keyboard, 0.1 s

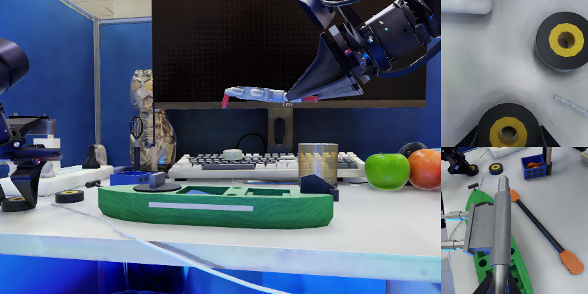R 96 -46 415, -77 50 40, 52 13 84, 10. L -295 93 483, 2 86 50, 100 -1 -4, 44. Camera 111, 0 4 100, 100 0 0

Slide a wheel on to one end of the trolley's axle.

R> a6 r3 q3 x10 L> x44
